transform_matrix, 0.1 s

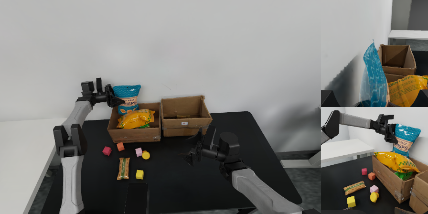R 287 -114 248, 42 90 -15, 91 -42 -2, 74. L 610 215 245, 30 -95 -9, -95 -30 -4, 41. Camera -76 -43 887, 70 4 -72, 2 -100 -4
right matrix: 0.076 0.906 0.415 0.287 0.125 -0.422 0.898 -0.114 0.989 -0.016 -0.145 0.248; gripper: 0.074
left matrix: -0.007 -0.955 0.298 0.610 -0.097 -0.296 -0.950 0.215 0.995 -0.035 -0.091 0.245; gripper: 0.041

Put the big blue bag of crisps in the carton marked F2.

right matrix: 0.079 0.907 0.415 0.286 0.125 -0.422 0.898 -0.114 0.989 -0.018 -0.147 0.247
left matrix: 0.022 -0.955 0.295 0.613 -0.098 -0.296 -0.950 0.221 0.995 -0.008 -0.100 0.206; gripper: 0.037
